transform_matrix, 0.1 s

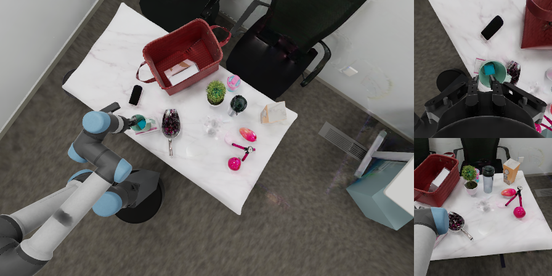R 23 387 208, 2 7 -100, 76 65 6, 28. Camera 401 364 1154, 0 4 -100, 98 21 1
matrix: -0.654 0.756 0.022 0.023 0.755 0.652 0.068 0.387 0.037 0.062 -0.997 0.208; gripper: 0.028

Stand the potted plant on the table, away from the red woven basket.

matrix: -0.561 0.826 -0.055 0.078 0.801 0.558 0.217 0.411 0.210 0.078 -0.975 0.218; gripper: 0.029
